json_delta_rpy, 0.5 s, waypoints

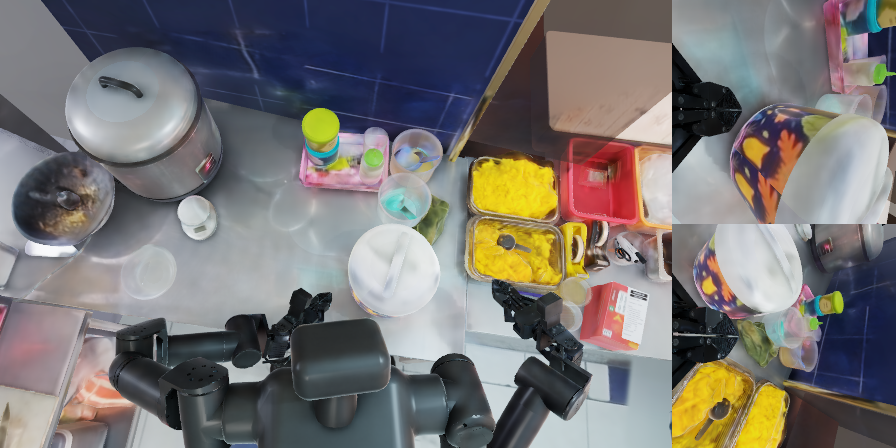R 262 -437 302, 74 32 -59, 38 -92 -2, 0. L 275 11 102, 53 -53 -66, -58 -80 18, 0. Camera 67 3 1452, 31 -2 -95, -3 -100 1

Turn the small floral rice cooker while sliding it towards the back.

{"left": {"position": {"x": -39.6, "y": -6.1, "z": 0.3}, "rotation": {"roll": -1.0, "pitch": 2.3, "yaw": -4.0}}}
